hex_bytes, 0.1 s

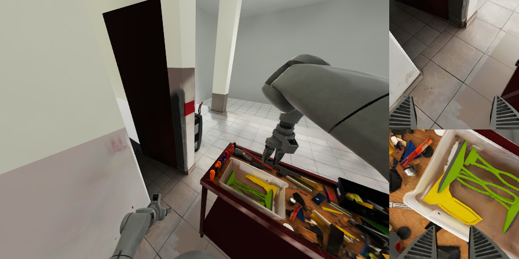R 434 489 475, 0 100 0, -99 0 11, 50. L -213 844 393, -1 86 51, 100 0 2, 119. Base. Camera 663, 0 49 87, 100 0 0

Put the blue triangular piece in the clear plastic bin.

800800800800800800960800800800800800800027841800813
